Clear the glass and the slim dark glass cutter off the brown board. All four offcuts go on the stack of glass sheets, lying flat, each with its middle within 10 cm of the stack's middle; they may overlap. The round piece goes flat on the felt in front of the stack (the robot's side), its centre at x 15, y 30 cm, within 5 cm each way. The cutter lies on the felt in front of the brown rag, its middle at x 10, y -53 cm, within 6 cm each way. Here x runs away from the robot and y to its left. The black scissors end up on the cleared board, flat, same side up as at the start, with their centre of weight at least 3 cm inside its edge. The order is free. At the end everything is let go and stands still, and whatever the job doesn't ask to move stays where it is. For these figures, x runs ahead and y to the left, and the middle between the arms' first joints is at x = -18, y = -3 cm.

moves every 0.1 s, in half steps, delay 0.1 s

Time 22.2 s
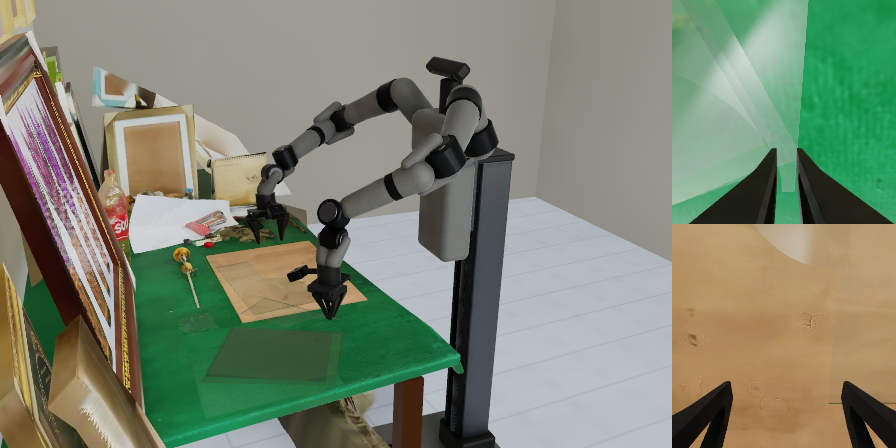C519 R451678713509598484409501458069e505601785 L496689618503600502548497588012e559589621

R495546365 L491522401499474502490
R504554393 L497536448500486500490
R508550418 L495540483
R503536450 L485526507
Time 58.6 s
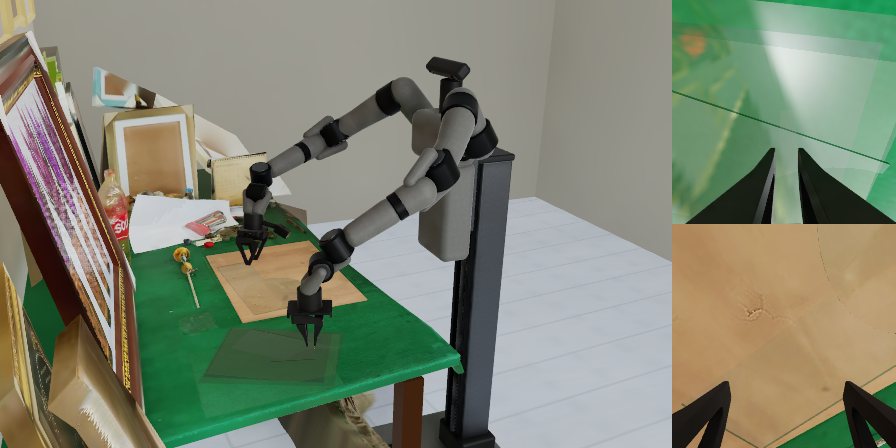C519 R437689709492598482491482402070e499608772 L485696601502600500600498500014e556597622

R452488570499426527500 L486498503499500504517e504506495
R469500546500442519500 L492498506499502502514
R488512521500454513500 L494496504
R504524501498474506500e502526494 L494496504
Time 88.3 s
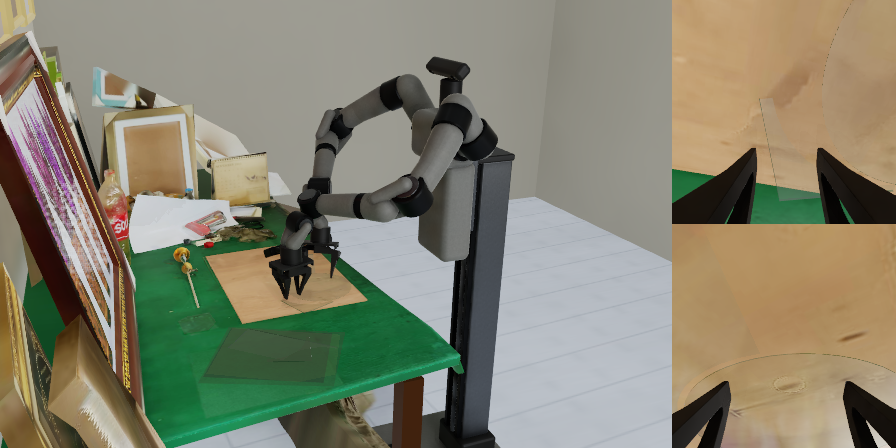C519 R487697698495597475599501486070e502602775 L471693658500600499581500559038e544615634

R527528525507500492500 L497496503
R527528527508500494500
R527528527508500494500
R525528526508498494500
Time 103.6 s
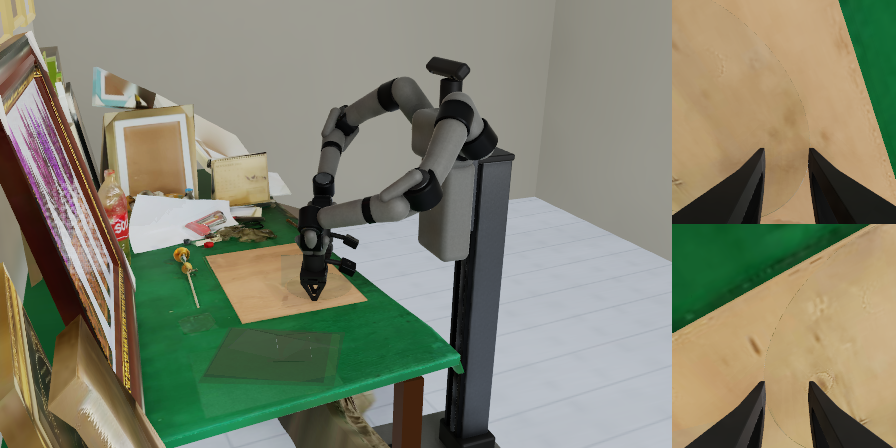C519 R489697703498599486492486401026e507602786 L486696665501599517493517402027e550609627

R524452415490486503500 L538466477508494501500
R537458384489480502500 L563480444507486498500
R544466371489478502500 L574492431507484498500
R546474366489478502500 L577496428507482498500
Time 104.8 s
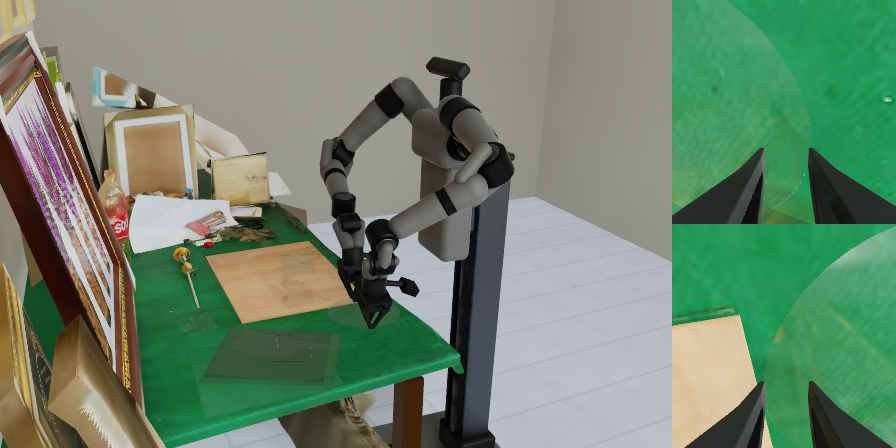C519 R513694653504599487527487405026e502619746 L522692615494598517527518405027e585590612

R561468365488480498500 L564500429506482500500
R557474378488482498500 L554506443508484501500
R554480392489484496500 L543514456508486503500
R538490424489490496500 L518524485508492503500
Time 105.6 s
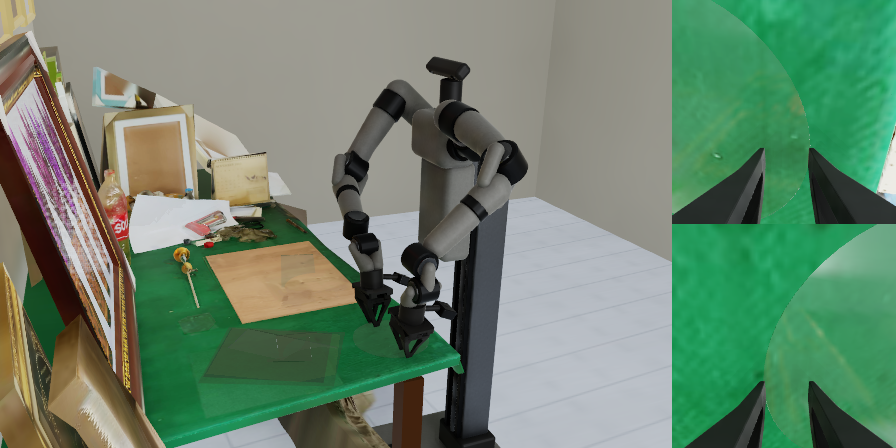C519 R523699629506599488541487410026e511623721 L539698594493599516541517411027e591590611

R507486481494500498520 L492496512501500503520
R500488489497500501533 L496494505498502499533
R492494497501502503523 L500492494494500498523
R490496499499502502513 L503496491492500497514
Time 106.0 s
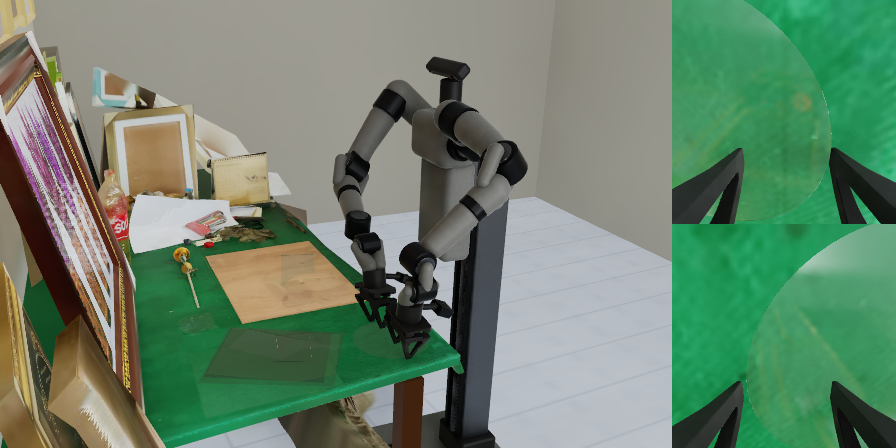C519 R525697627507599486542484411060e511623720 L538697597492598517541519411060e591590611

R490496499 L505498493
R493494495 L503498497
R496494494 L503498497
R495494496 L503498497
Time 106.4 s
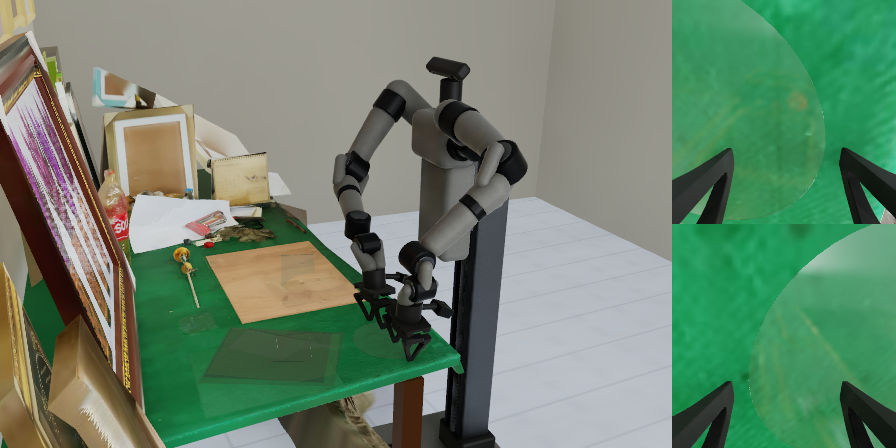C519 R525698627507599486542485410066e511623720 L538698596493599515541517410067e591590612

R493494495
R495494496
R497496497
R497496497
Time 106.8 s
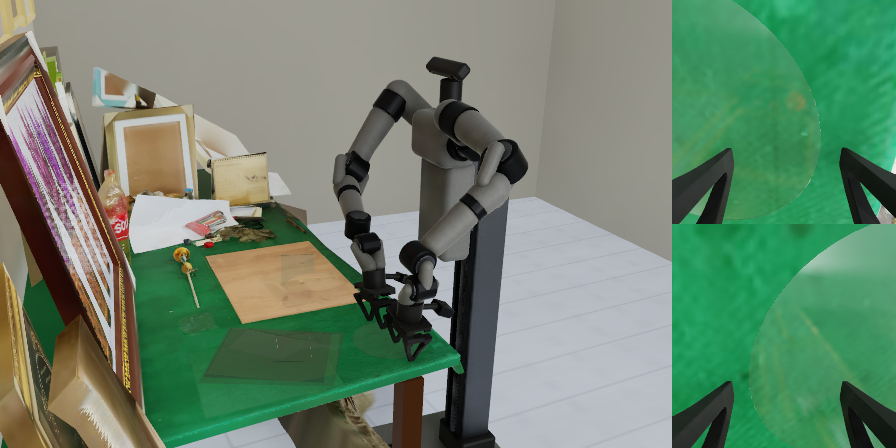C519 R524697627506599486542485410066e511623721 L538697596493599515541516410068e591589612

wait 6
R500486500 L500488500
R500472500 L500476500
R491446520502506501500 L494454504
R477434545504510501500 L490440511
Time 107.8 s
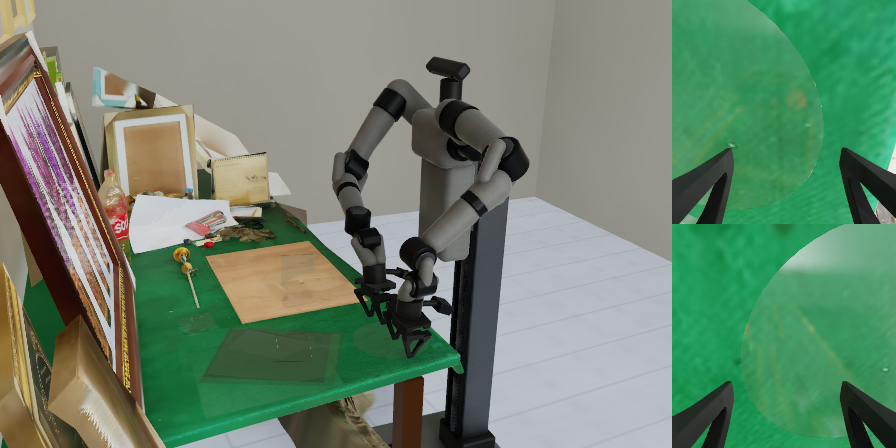C519 R525692626507599484541483410066e509621723 L538694596492599514541516410068e592587612

R445450595506522502500 L464446542500484500500
R419476637509532503500 L442460568499470497500
R405500664514538503505 L430480589499468496494
R407502664512540502505 L421492591497468497494
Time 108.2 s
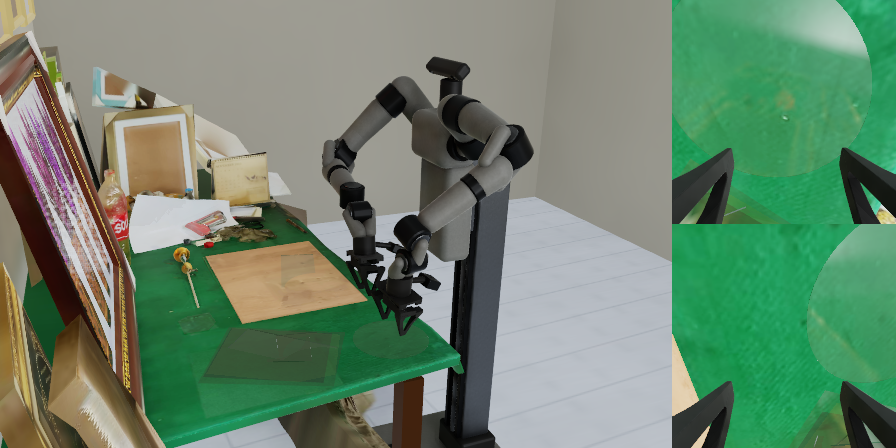C519 R516681644504599484527484405067e502616741 L531685606493599513555514417067e593581613

R415496659510538501505 L420498592499470497492
R416494657508536501500 L423498596499470497500
R412494656506538500500 L424498594499470497495
R415494654506538500500 L424498598499470497500
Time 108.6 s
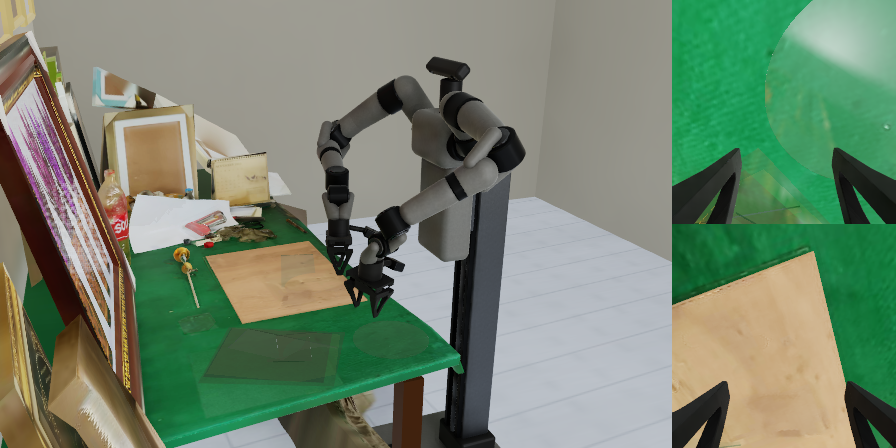C519 R499680674500599489502489401072e501608768 L516685623493599509573511433057e588583613

R419494656508538501505 L423500596499470497495
R419490654508538503505e546448602 L424500600501470496500
R419490654506538502505e552448591 L423500602501470496495
R426496654506538500500 L424498605499472497500
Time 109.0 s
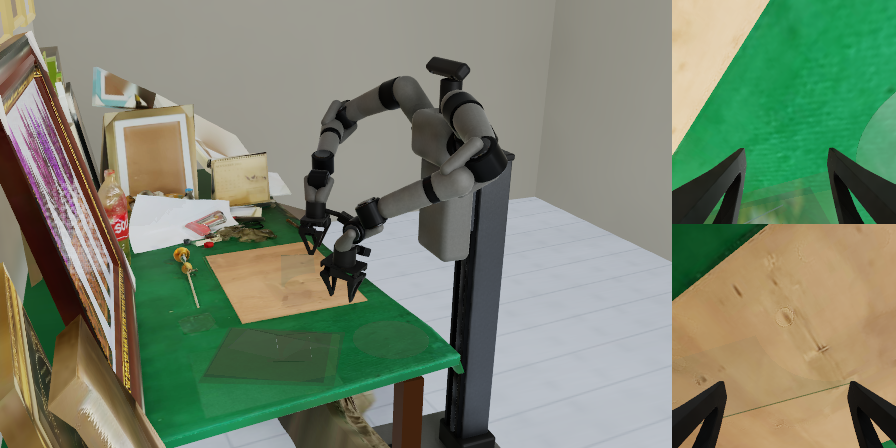C519 R479676706494600493473492404077e509595791 L499685643494600505589508456050e576590614

R433506657508538496500 L424498606501472498494
R429506655507538498500 L424498606501470498500e417564530
R422504657506538500505 L422500604501470496495e413568541
R429506655507538498505 L423502602501470496500
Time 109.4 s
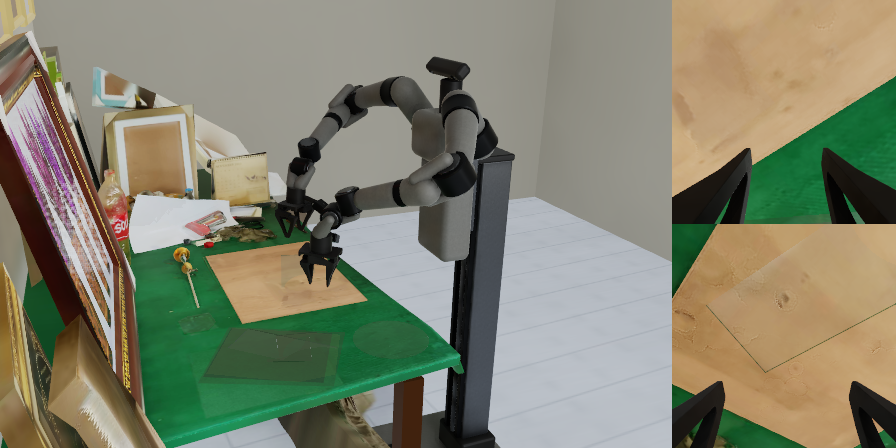C519 R466676732493600498452495412078e517587801 L487684660496600503597505475044e563599619

R430506653504538499505 L422504599499470497495
R431504652504536499500 L420500603498470499500
R433506652505536498500 L423502602500472500495
R432506648505536498500 L427506597501474498500
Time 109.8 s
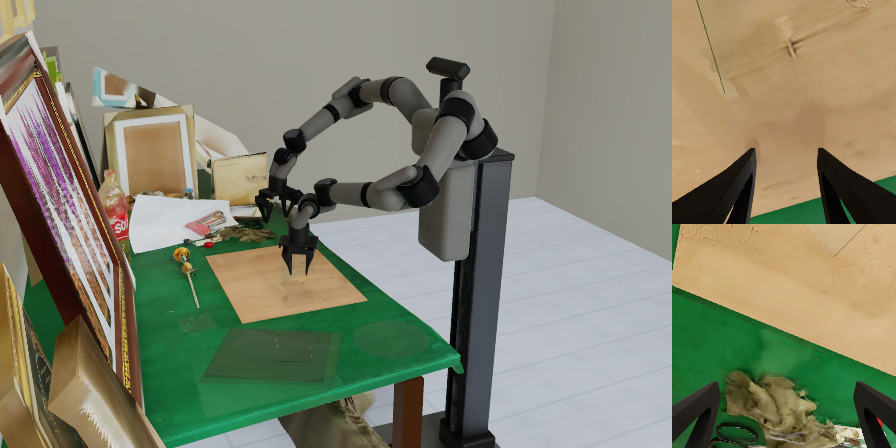C519 R450675763493600503431497428083e521583805 L472685678498600500600502497038e545609632

R435508647504536499505 L448520568501480498500
R437510647505536498505 L466528547502488501500
R445536631503534497500 L484530520502494501500
R452564610502532494500 L490528503
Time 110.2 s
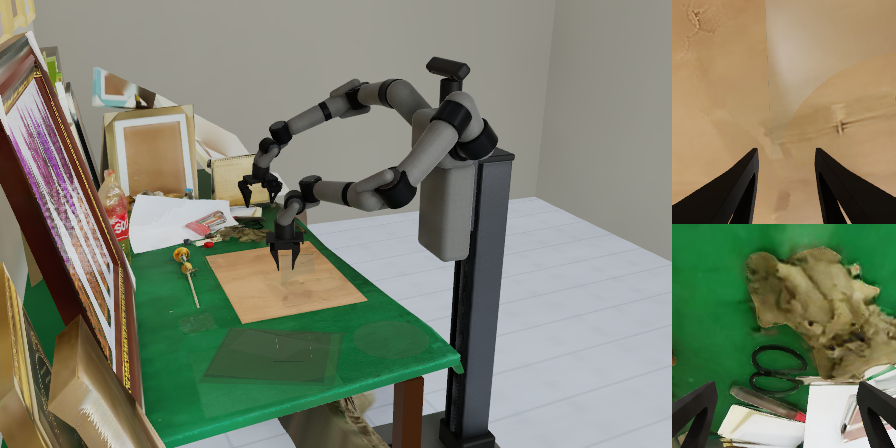C519 R434674794491599508414497448087e519586804 L464689690500600500600500509036e535614645

R483588560503516492500 L490514499
R505594515501502492500e481570482 L491504501
R509572486498496495500e491552490 L491498501
R509552493 L491498501
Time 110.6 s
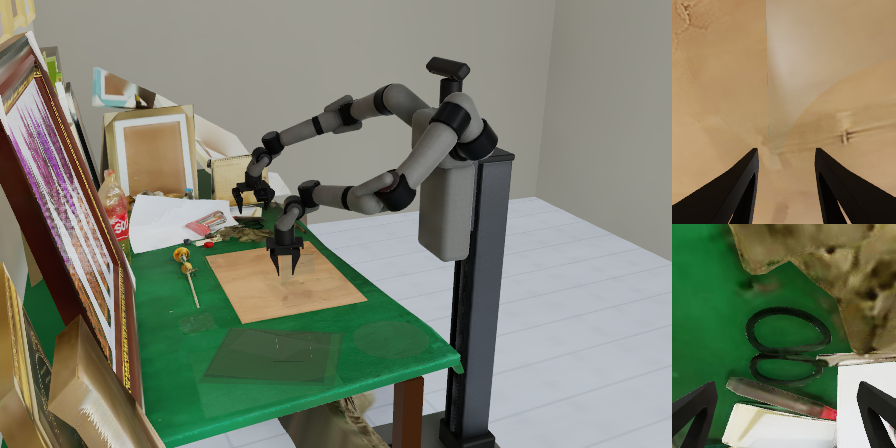C519 R429686805494599510409499458087e513598800 L464691690501600500599499511036e535616646

R511530506 L491500501
R507512509 L491500501
R503504503 L494500500
R504506501
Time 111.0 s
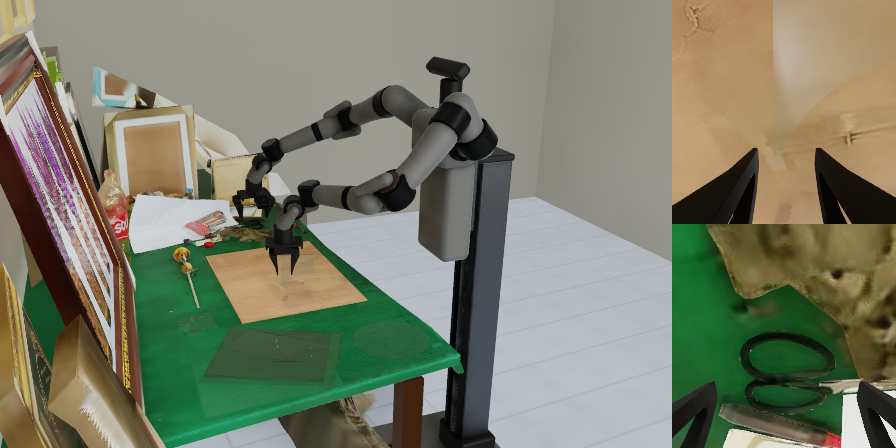C519 R429691804495599510409499458087e512602799 L463691690500600500599500511036e535616647

R504506501
R505504504
R505504504
R504504501
R504504501
hold
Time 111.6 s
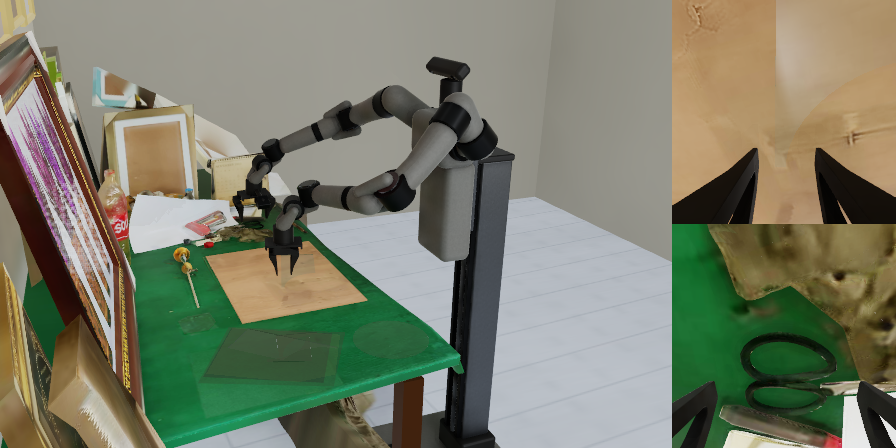C519 R430691804495599510409500458087e512602799 L463691690499600500599501511036e535616647

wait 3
R497508501 L499512497498502499500
R496516501498502499500 L496524494498506499500
R496520501496504499500 L497528497
R494522492494504498500 L501526498
R496526494494504498500 L499518502499502502500
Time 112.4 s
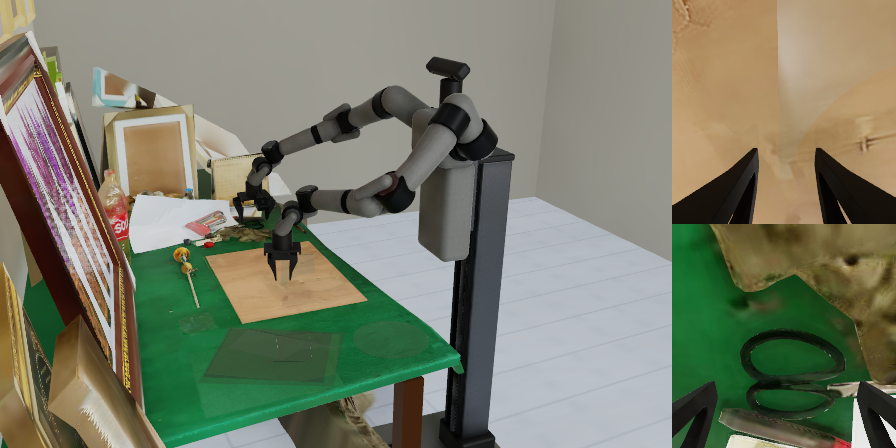C519 R429694806496600509409500460087e511604798 L462695689499600499600501509036e535617648

R497528497 L499512502
R500526494 L506512500
R501520492 L511512498501500496500
R501512492 L514512497
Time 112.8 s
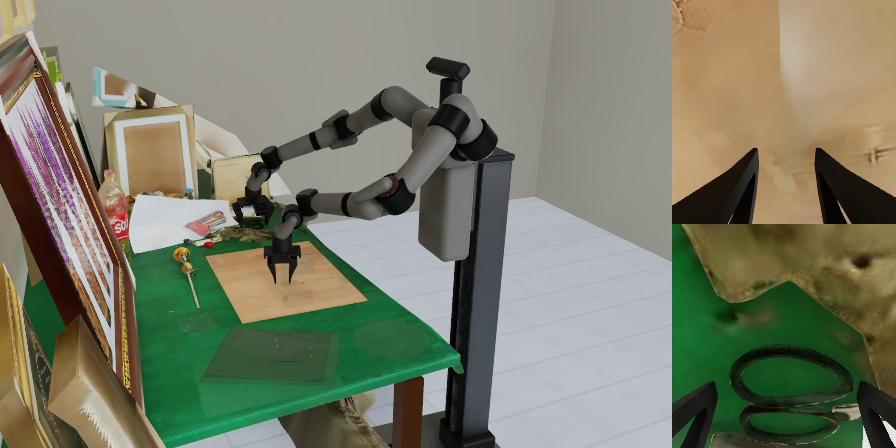C519 R429698807497600508408500461087e510608795 L462698689498600500600502508036e535619648

R505512493499500497500 L517514495499500496500
R505510493 L515512495
R505512493 L513510494
R505510493 L513510494
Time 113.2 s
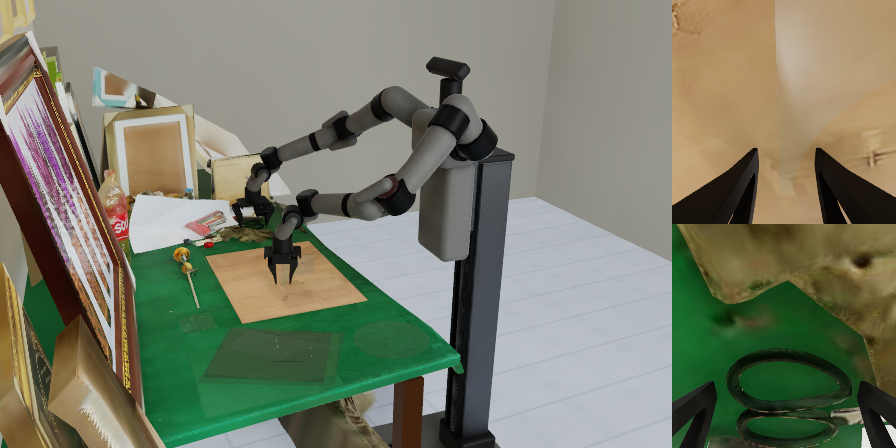C519 R429699806497600507408500461088e509609794 L462698689498600500600502508036e535619648

R505510493 L513510494
R505510493 L513510494
R505510493 L513510494
R505510493 L512510496
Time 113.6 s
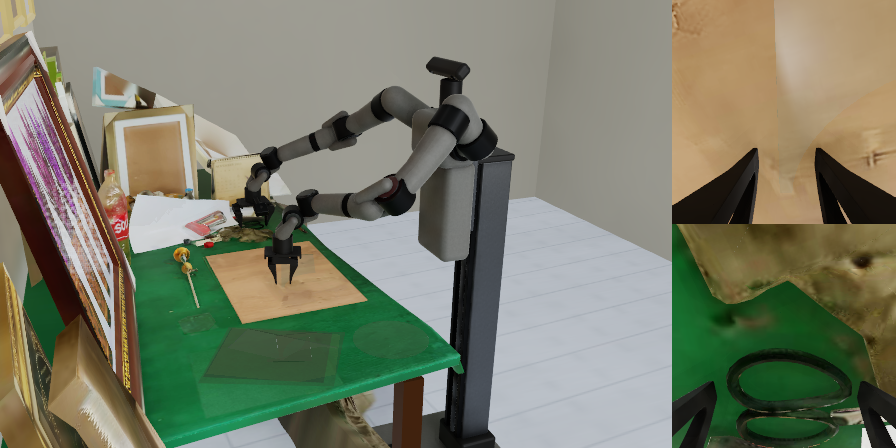C519 R429699806497600507408500460088e509609794 L462698689498600500600502508036e535619648

R505510493 L510510497
R505510493 L510510497
R505510493 L510510497499500496494
R505510493 L510510497499498496494
R505510493 L508510496499498497492
R505510493 L508510496499500497495
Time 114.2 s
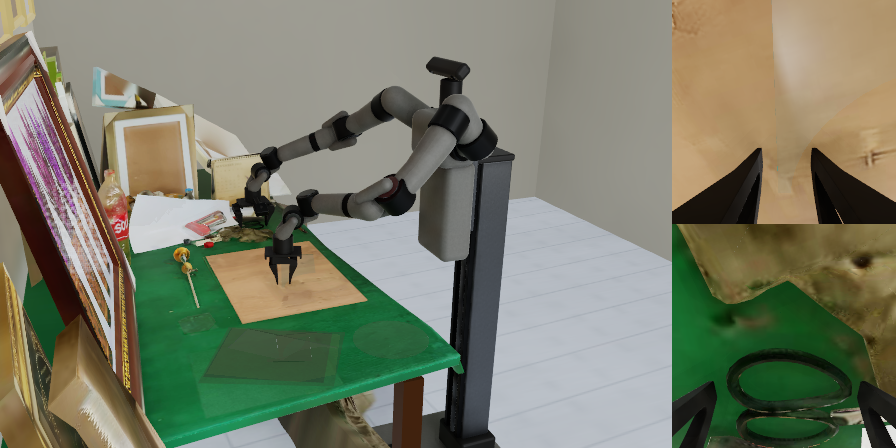C519 R429699806497600507408500460088e509609794 L463698689499600500600501508030e535619648

R505510493 L509510499501500498492
R505512491 L511506498499500496495
R505512491 L511506498499500496493
R505512493 L509506499
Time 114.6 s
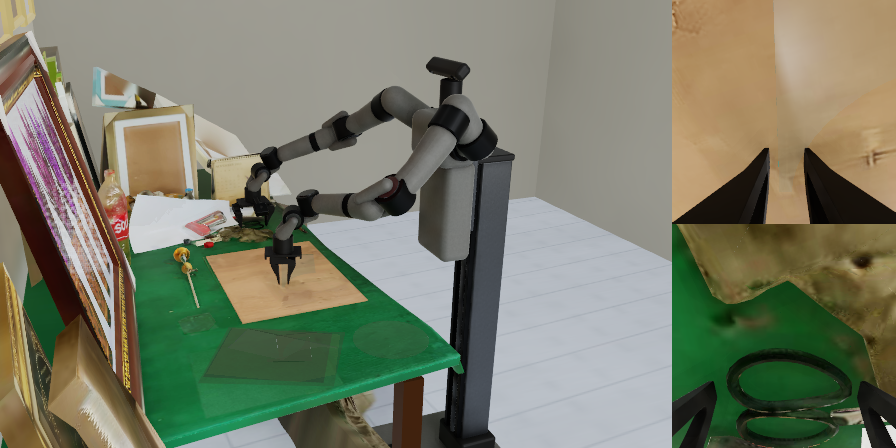C519 R429699806497600507408500460088e509609794 L463698689499600500600501508020e535619648

R506514494499502497490 L509506499501500498494
R507514492499500497490 L509506499
R508516490499500497485 L511506500499500496494
R510514491499500497491 L510506501
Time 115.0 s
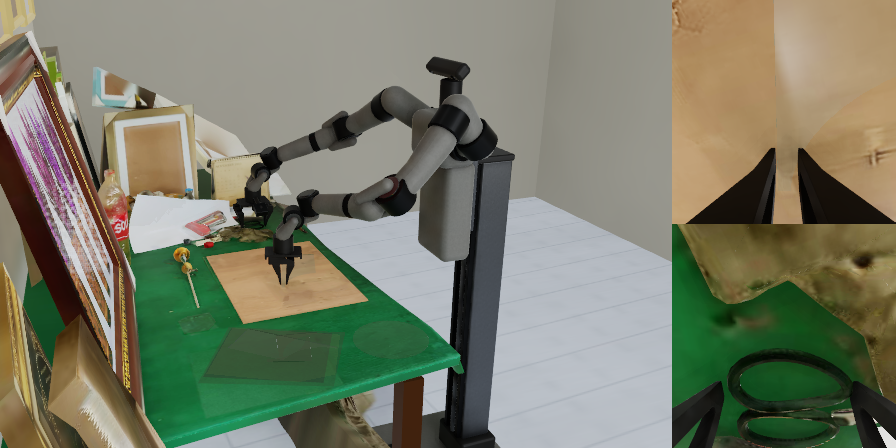C519 R429699806497600507408500461077e509609794 L463698689498600500600502507013e536619648

R510514491499500497480 L510506501501500496495
R500500500500500500500 L500500500500500500500
R500500500500500500504
L500500500500500500514
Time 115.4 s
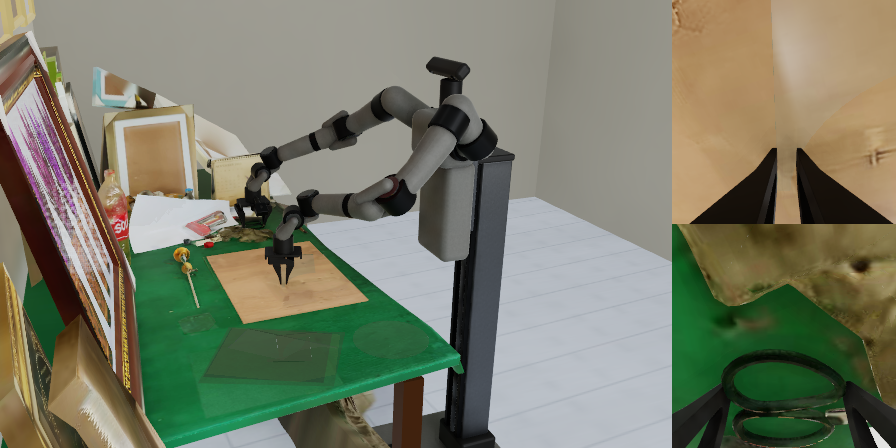C519 R429698806497600507408500460070e509609795 L463698689499600500600501507012e536619648

hold
L500500500500500500496
L499502497500500500489
L498500499500500500493
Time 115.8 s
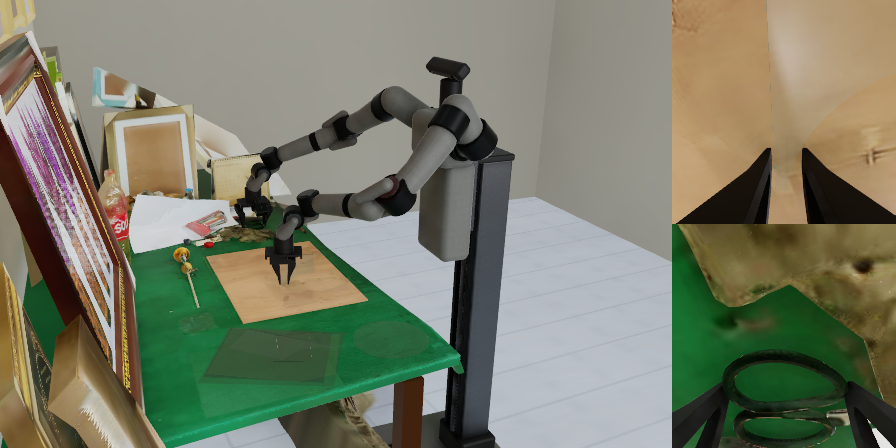C519 R429699806497600507408500460072e509609795 L463698689499600500600501507015e536619648

hold
hold
R500500500500500500493 L503504499
R501502498500500500493 L505506498
R503502499500500500485 L505508498501500498488
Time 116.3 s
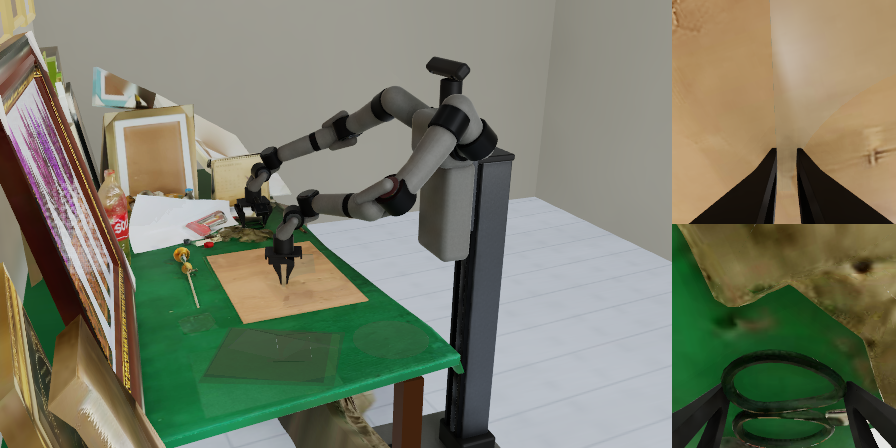C519 R429699806497600507408500460071e509609795 L463698689499600500600501507012e536619648

R502502501500500500485 L507508498501500498488
R503504499500500500486 L508508496501498498490
R503504499 L507508498501498498490
R503504499 L507508498501500498490
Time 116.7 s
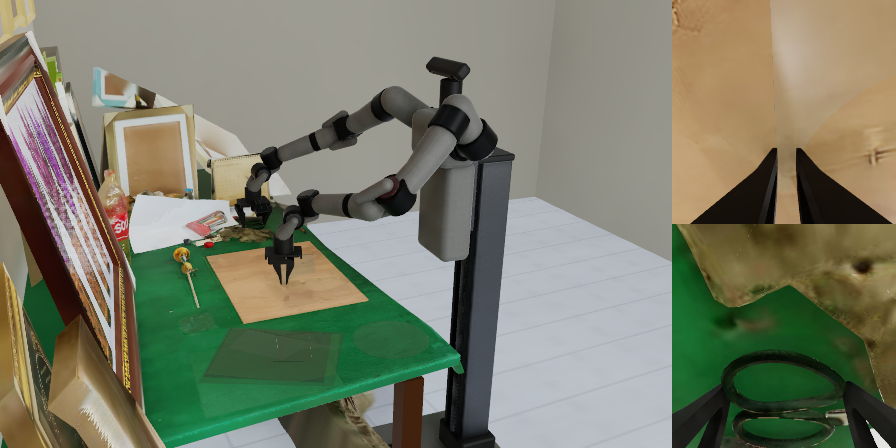C519 R429699806497600507408500460070e510609795 L463698689499600500600501507011e536619648

R503504499 L507508498
L507508498
L507508498
L508508496
L507508498
R506496502501502496490 L503496497
R508490503503502492490 L499486497499500502490
R518484509504500489490 L501466490
R528478516507500487490 L501448485
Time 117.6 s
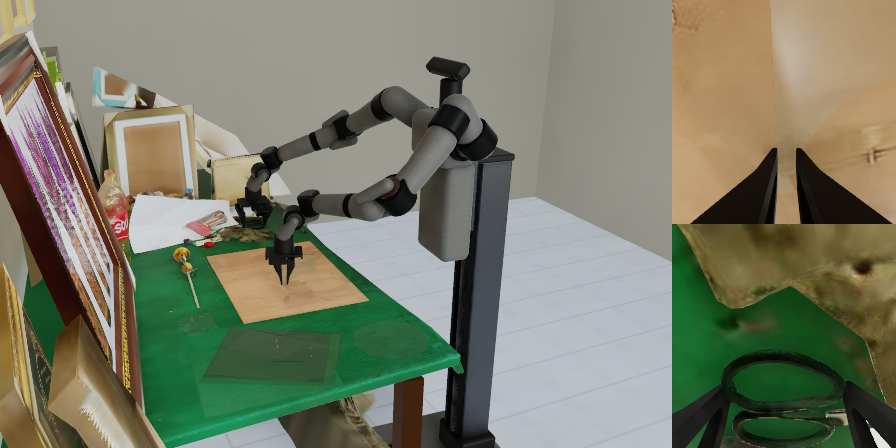C519 R430698806499600507408502462070e511607796 L465698688500600500600500507011e537618645

R548482526507500487490 L506440443501484504490
R561482537508500490490 L515442404500468506490
R567478550508500490490 L523466364498458506490
R568476552508502490490 L524480356497458508490
